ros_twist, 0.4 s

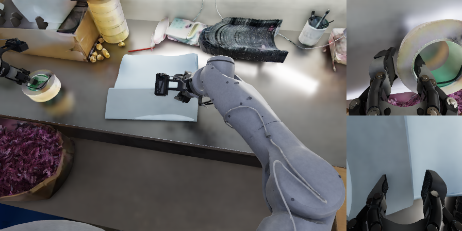R 604 -66 50, 31 56 -77, 91 7 41, 61. L 548 512 60, 32 -4 -94, -17 -99 -1, 29. Camera 166 -185 697, 45 15 -88, 20 -98 -7

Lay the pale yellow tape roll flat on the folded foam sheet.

right_twist: {linear: {x: 0.000, y: 0.000, z: 0.000}, angular: {x: 0.00, y: 0.00, z: 0.00}}
right_gripper: {position: 0.061}
left_twist: {linear: {x: 0.007, y: -0.229, z: 0.049}, angular: {x: 0.00, y: -0.08, z: -0.02}}
left_gripper: {position: 0.000}
